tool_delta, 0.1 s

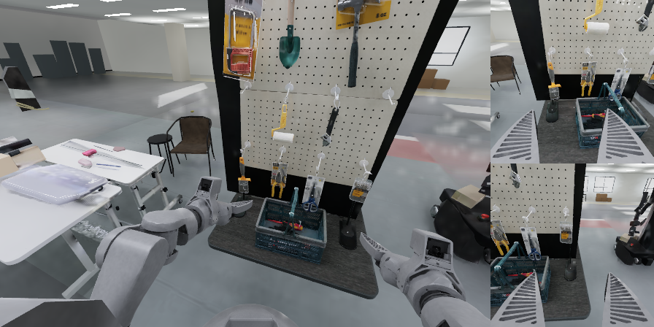R 385 450 352, 35 44 83, 92 -2 -38, 119. L -42 445 532, 34 44 83, 93 -2 -37, 119. Base. Camera 821, 0 50 87, 100 0 0

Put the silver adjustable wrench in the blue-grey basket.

R500500500500500500498 L500500500500500500499
